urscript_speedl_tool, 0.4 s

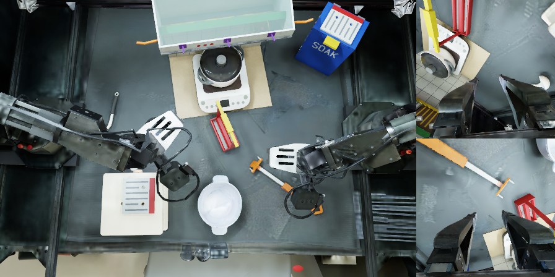R 192 770 104, -19 98 8, -98 -19 2, 39. L -98 692 157, 21 91 37, -73 39 -56, 34. Camera 870, 0 98 20, 100 0 0

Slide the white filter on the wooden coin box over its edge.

speedl(in_tool([0.057, 0.006, -0.009, 0.07, 0.00, -1.08]), a=5) # right
rq_move(101) # right
speedl(in_tool([0.014, 0.173, -0.068, -0.45, 0.06, -0.97]), a=5) # left
rq_move(121) # left
